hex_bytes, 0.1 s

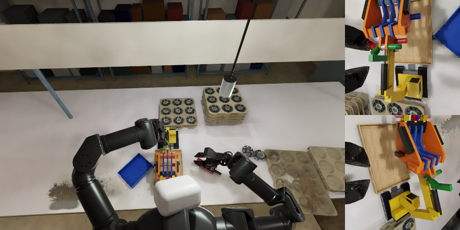R 149 1021 480, -61 70 36, 30 -22 93, 24. L -42 914 555, 26 94 22, -2 -22 98, 30. Camera 1258, 0 77 64, 100 0 0

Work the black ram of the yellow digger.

800800800800800800BCD804803821800800800ACC
